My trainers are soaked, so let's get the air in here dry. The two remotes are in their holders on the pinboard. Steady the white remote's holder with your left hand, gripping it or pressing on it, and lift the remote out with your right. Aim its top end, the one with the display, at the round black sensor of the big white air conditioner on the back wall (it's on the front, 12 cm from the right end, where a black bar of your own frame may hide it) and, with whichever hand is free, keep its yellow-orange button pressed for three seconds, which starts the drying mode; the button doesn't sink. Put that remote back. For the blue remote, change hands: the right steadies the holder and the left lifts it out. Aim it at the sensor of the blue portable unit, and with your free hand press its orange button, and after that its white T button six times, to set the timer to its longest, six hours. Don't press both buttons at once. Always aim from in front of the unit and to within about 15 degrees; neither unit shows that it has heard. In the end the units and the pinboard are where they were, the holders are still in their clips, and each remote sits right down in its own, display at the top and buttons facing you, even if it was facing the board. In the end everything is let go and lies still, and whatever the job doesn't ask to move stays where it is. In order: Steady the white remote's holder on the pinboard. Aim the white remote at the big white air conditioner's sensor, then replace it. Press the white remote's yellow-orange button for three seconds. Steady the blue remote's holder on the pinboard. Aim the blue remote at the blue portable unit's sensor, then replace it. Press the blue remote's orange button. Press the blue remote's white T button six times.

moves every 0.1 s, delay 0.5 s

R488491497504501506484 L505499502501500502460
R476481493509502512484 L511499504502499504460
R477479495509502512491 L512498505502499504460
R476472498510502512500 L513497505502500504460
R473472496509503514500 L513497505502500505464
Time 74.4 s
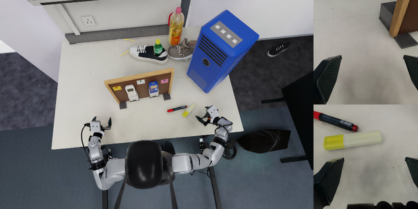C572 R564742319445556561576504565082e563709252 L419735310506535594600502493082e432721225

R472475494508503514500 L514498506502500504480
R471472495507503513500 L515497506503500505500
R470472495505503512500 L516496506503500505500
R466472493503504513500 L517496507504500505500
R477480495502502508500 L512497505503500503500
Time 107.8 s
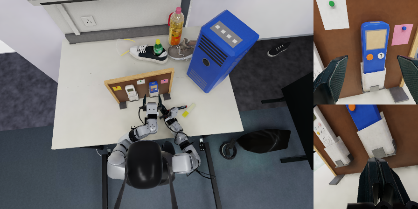C572 R500729329446487583572543554000e546726250 L492703333500503600600502500065e456720272

hold
hold
hold
hold
R496498506 L501500507500494499500
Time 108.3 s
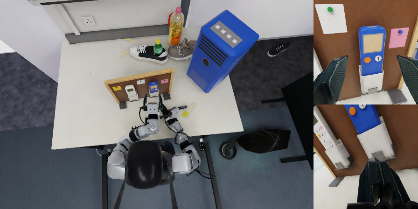C572 R501728329446485583572543554000e546726251 L493701332500501600600502500065e457719272

R493496513 L503499514500489498500
R491498517 L502499519501484498500
R491501517498501498500 L499501521501483499500
R492502515 L496502520500488499500
R493502513 L493503518500494500500
R494503510 L493502515
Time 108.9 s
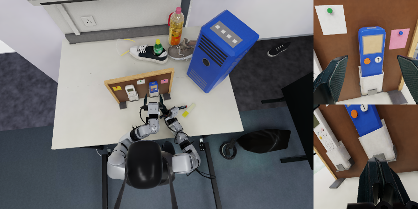C572 R499726331446483582572542556000e545726252 L495701334496500600600501504065e459718273

R495503508 L496500512e503498501
R496503507 L496499510e504498501
R496502506 L497499509
R496502506 L497501509
R495501506 L498499509
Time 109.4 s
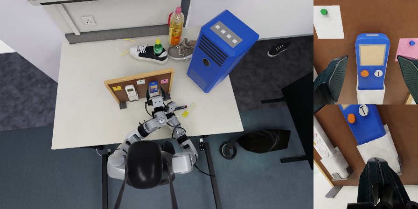C572 R496725338446484583572542555000e542726258 L494701342481500598598500519065e467714276

R496501505 L498498507
R497502503 L499498504
R498502502
R498502501
hold
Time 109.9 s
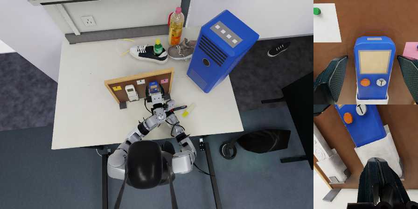C572 R495725340446484583572542555000e541726260 L493701346481500598598500519065e467714276

hold
hold
hold
hold
hold
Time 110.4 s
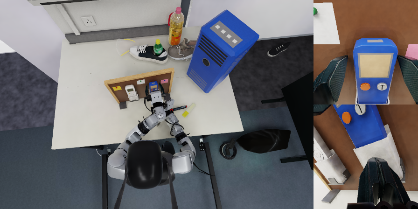C572 R494725341446485583573542554000e540726261 L493701347480500598598500520065e467713277

hold
R500500501 L500500500500500499460
R500500502 L500500500500500499460
L500500500499500500460
L500500499499500500460
L501500499499500500460
L501500499500500499460
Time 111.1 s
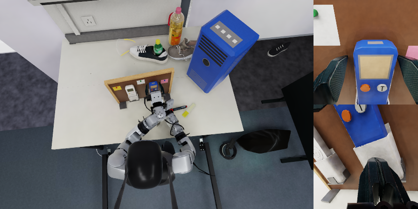C572 R494725341446485583573542554000e540726262 L493701347480500598598500520052e467713277

hold
hold
hold
hold
L500487498501500500490
